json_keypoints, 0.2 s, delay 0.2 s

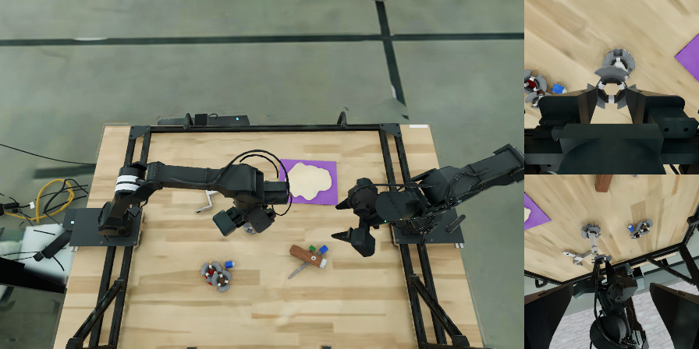R -56 -177 267, 2 72 -70, -94 26 24, 80. L 5 53 137, 0 0 -100, 59 -80 0, 34. Camera -291 4 1042, 43 1 -91, -1 -100 -1
{"right": {"points": [-58.6, -263.3, 350.9, -9.0, -190.1, 255.7, -102.4, -164.1, 279.3]}, "left": {"points": [4.7, 52.4, 256.5, 20.7, 31.2, 136.5, -11.1, 74.2, 136.5]}}

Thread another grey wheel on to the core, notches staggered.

{"left": {"points": [15.4, 42.4, 246.7, 21.9, 34.8, 126.7, 9.4, 50.3, 126.7]}}
